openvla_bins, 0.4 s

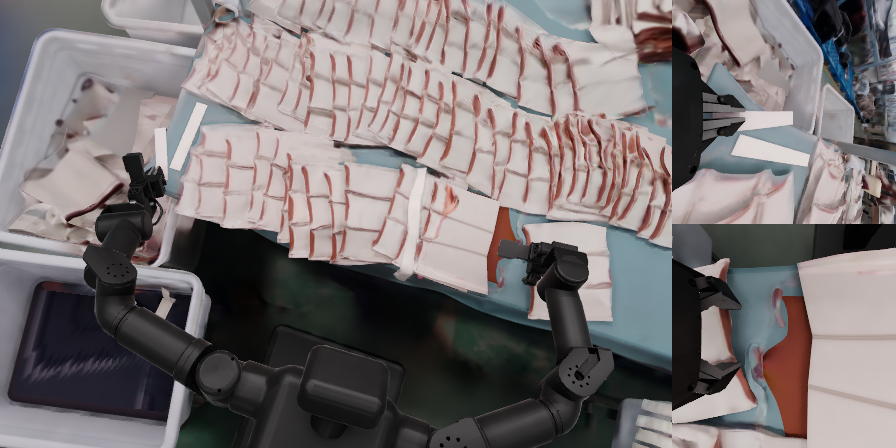R 562 122 1431, 6 23 97, 24 -95 20, 80. L -549 -159 1503, -9 -54 84, 99 -11 3, 9. Camera 1454, 0 -22 -98

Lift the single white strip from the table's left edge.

149 131 128 123 143 131 191 128 128 128 128 128 129 0
